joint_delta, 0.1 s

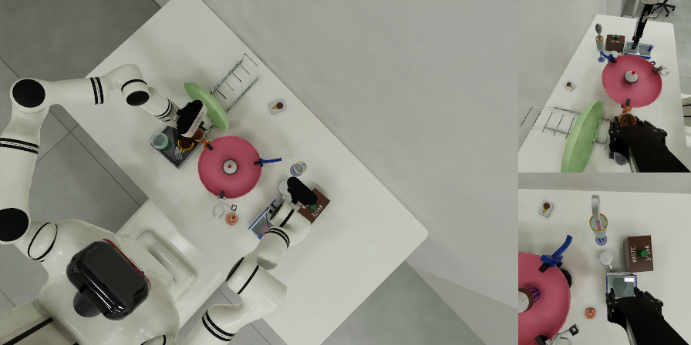R joints 98 90 -46 56 0 41 5, 388 -195 95, -1 -1 -100, 1 -100 1, 54. L joints -62 -69 -26 -67 64 -51 55, 400 160 148, 8 -35 -93, -97 -23 0, 41. Camera 368 -105 1354, 6 4 -100, 68 -73 1

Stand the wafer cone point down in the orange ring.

R500500500500500500500501 L504491502508502503505486
